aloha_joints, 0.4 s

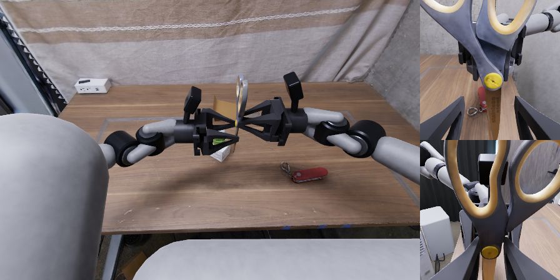R joints -9 65 -25 -130 51 -6 -52, 419 -15 265, 0 100 0, 100 0 0, 23. L joints -20 63 -43 -120 49 -15 -50, 419 4 232, 0 -100 0, -100 0 2, 50. Torso joints 707. Base. Camera 64 59 571, 69 0 -72, 0 -100 0
[-0.346, 1.102, -0.743, -2.099, 0.853, -0.257, -0.870, 0.56, -0.161, 1.134, -0.431, -2.269, 0.893, -0.100, -0.916, 0.26, 0.707, 0.000, 0.000, 0.000]

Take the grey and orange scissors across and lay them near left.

[-0.350, 1.096, -0.748, -2.106, 0.849, -0.251, -0.860, 0.03, -0.161, 1.134, -0.431, -2.268, 0.893, -0.100, -0.906, 0.09, 0.707, 0.000, 0.000, 0.000]
